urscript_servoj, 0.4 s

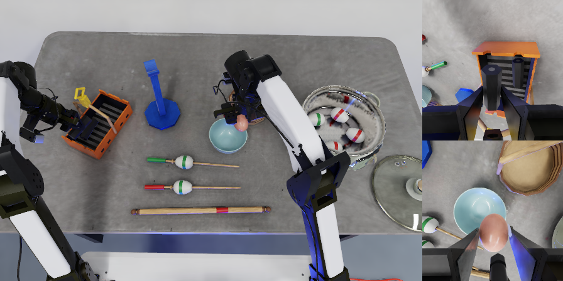R joints 27 132 139 -88 0 10, 422 -95 136, 9 5 -99, 27 -96 -2, 42. L joints 19 122 114 -83 24 -133, 408 367 118, 8 -38 -92, 47 83 -30, 26. Camera -6 -1 852, 45 -1 -89, 1 -100 2
servoj([0.4738, 2.3038, 2.4174, -1.5368, 0.0012, 0.1822]) # right
rq_move(132) # right
servoj([0.3290, 2.1302, 1.9968, -1.4540, 0.4122, -2.3295]) # left
rq_move(180) # left

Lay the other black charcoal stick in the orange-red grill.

servoj([0.5226, 2.3473, 2.4044, -1.4728, 0.0038, 0.2557]) # right
rq_move(255) # right
servoj([0.3383, 2.2196, 2.0829, -1.4678, 0.4357, -2.3589]) # left
rq_move(255) # left
